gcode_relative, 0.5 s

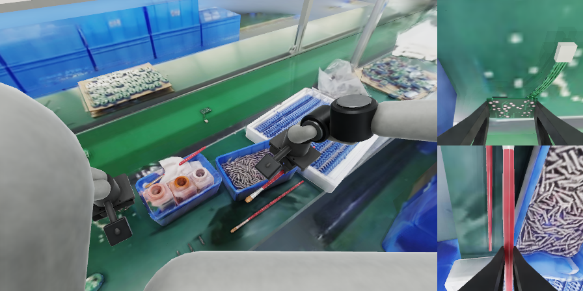R 415 -111 93, 8 0 -100, 78 63 6, 7. L 330 317 41, 17 10 -98, -52 85 0, 43. Base. Camera 63 60 539, 70 1 -71, 1 -100 0

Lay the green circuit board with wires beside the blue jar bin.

T1 G91 G1 X123.0 Y-61.4 Z26.3 A-2.8 B-6.5 C4.9 S2.5
T2 G91 G1 X0.0 Y0.0 Z0.0 A0.0 B0.0 C0.0 S37.5
